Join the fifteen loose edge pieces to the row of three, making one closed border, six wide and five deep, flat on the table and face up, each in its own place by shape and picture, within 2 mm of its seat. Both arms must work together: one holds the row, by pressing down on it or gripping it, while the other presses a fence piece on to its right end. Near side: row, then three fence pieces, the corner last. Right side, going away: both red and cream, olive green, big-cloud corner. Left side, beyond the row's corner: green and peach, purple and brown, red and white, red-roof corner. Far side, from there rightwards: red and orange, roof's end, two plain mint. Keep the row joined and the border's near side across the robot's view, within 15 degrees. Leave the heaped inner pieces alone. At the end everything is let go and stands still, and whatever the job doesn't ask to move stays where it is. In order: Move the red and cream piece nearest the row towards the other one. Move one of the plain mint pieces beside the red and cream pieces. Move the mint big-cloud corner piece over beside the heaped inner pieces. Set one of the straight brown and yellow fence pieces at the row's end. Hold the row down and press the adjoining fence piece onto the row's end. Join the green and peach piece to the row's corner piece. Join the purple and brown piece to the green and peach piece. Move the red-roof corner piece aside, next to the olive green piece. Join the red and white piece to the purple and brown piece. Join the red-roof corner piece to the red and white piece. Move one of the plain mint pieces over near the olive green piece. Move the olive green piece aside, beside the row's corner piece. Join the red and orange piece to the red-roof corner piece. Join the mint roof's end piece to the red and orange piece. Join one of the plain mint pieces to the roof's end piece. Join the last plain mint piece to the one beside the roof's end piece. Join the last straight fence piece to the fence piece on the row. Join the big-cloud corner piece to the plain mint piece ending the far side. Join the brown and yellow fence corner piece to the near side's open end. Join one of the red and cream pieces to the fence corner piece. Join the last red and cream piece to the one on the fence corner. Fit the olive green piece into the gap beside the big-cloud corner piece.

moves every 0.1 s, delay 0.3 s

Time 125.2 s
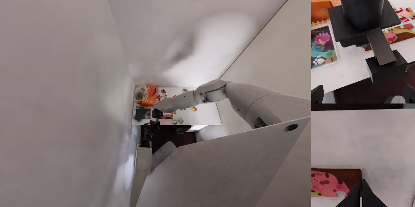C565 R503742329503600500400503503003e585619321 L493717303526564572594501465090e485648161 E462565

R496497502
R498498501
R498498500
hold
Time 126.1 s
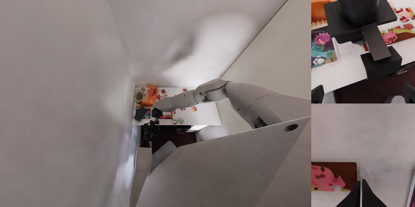C565 R502741330501600500400501503017e586617322 L493717303526564572594501465090e485648161 E462565

R538494519501500499517
R535496514500499499506
R536497513
R533498512
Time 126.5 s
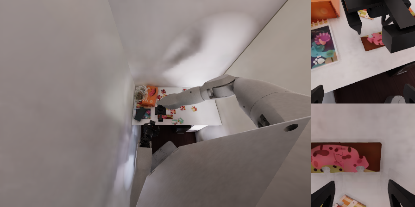C565 R514736337501600501400501504065e595612325 L493717303526564572594501465090e485648161 E462565

R535500512
R540501513500499499500
R538501512
R536502511
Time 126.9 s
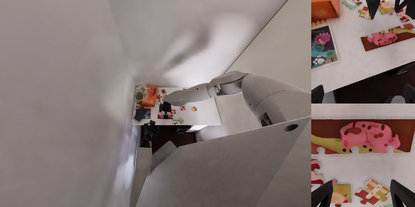C565 R524734343500600501400500503065e603608326 L493717303526564572594501465090e485648161 E462565

R531503510500498499500
R527503508
R521508503
R515512499
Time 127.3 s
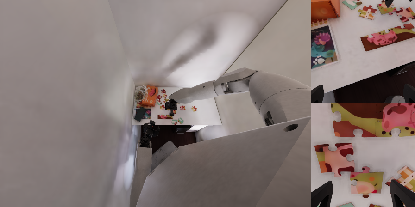C565 R537735348500600501400500502065e610604326 L493717303526564572594501465090e485648161 E462565

R511513496
R507510494
R504508494e501506494
R502507494e501506494
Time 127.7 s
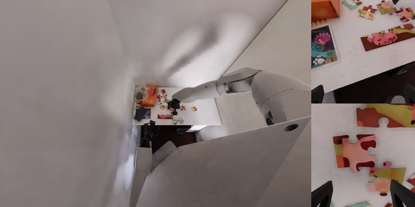C565 R543738350501600502400501502065e611604325 L493717303526564572594501465090e485648161 E462565

R504509491499499500500
R503508491
R504508493
R503506495
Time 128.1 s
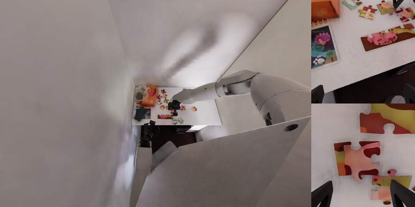C565 R543741349500600502400500501065e611606324 L493717303526564572594501465090e485648161 E462565

R502503496
R502501496
R503501497
R503501498
